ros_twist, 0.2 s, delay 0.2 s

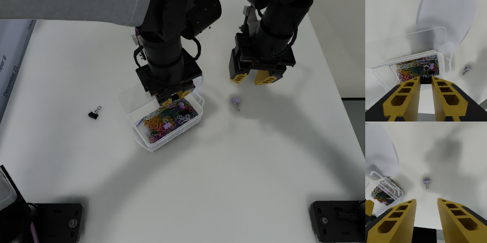R 271 -110 89, -3 13 -99, -1 -99 -13, 37. L 238 45 76, 6 -8 -99, 42 -90 10, 19. Camera -60 30 513, 48 -1 -88, -1 -100 0

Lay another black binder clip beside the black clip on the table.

right_twist: {linear: {x: -0.012, y: 0.030, z: 0.000}, angular: {x: 0.00, y: -0.04, z: 0.11}}
right_gripper: {position: 0.023}
left_twist: {linear: {x: 0.057, y: 0.226, z: 0.061}, angular: {x: -0.08, y: -0.01, z: -0.60}}
left_gripper: {position: 0.014}
